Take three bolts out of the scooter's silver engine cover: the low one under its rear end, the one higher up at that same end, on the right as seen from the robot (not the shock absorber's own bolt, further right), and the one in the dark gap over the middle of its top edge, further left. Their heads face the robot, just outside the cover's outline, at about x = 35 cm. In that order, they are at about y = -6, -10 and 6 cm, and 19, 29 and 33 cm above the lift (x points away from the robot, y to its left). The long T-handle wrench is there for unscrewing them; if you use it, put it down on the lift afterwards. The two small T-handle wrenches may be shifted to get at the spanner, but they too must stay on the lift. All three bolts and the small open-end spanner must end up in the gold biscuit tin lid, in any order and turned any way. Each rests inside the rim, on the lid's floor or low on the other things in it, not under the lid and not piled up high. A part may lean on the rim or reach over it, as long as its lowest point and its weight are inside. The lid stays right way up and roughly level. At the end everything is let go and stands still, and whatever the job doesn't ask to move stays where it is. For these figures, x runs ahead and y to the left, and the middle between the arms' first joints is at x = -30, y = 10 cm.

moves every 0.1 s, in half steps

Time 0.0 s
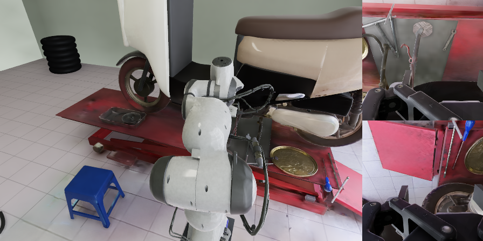C532 R726627396517587546407498538089e657587262 L548631468518589542407501537088e506585325

L484470532510504495460
L467442562522506491460
L451418591531510487460
L441408609535512486470
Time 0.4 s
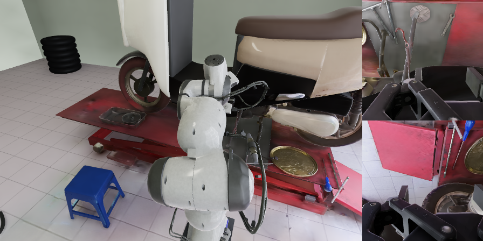C532 R726627396517587546407498538089e657587262 L544624475523583551408502539058e504584326

L445418607531512487481
L455430602526512489491
L464440598524514489500
L482458573517510494500
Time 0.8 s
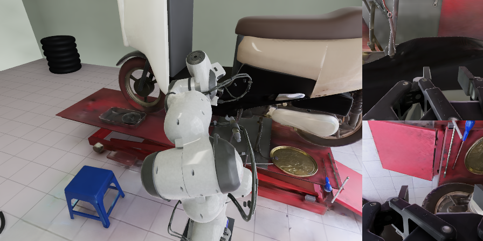C532 R726627396517587546407498538089e657587262 L536614488531573561410502543044e500581332

L482464573515512492500
L478466580518512492500
L471462590521514489500
L469478599522516488500
